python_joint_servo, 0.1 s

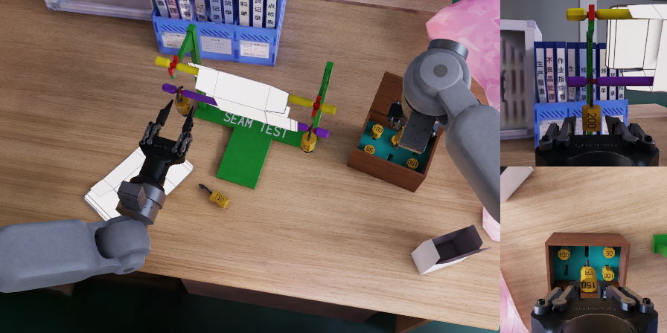R joints 21 59 -56 73 -19 40 -82, 633 -197 172, 22 -5 -97, 18 98 0, 23. L joints 6 -25 79 -108 -60 -35 -52, 596 247 167, 100 -10 0, -10 -100 0, 44. Camera 92 -6 1163, 38 8 -92, 21 -98 0
right.servo_j([0.372, 1.024, -0.980, 1.270, -0.324, 0.690, -1.439])
right.gripper.move(0.023)
left.servo_j([0.108, -0.439, 1.375, -1.887, -1.053, -0.617, -0.906])
left.gripper.move(0.044)

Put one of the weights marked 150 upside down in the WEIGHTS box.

right.servo_j([0.305, 1.024, -1.006, 1.268, -0.403, 0.660, -1.359])
right.gripper.move(0.013)
